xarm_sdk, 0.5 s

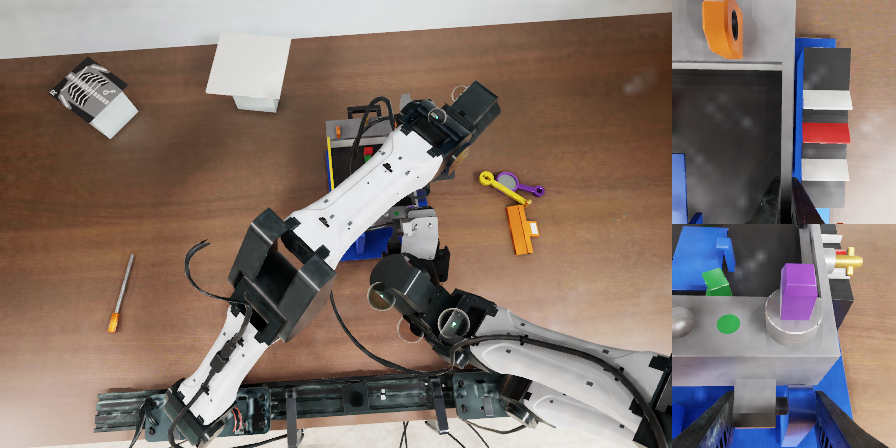R 266 -95 91, 82 -1 -57, 0 -100 2, 36. L 382 -112 115, 36 -1 -93, 1 -100 1, 4. Camera 61 30 791, 31 -1 -95, -7 -100 -1
right.set_servo_cartesian([265.8, -94.9, 90.9, 178.3, -55.5, 1.1])
right.set_gripper_position(328)
left.set_servo_cartesian([382.5, -112.3, 115.0, 179.1, -20.9, 1.2])
left.set_gripper_position(38)

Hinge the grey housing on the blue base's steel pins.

right.set_servo_cartesian([264.7, -97.3, 91.9, 180.5, -55.4, 0.5])
right.set_gripper_position(218)
left.set_servo_cartesian([383.3, -117.8, 115.0, 179.8, -20.1, 1.1])
left.set_gripper_position(5)
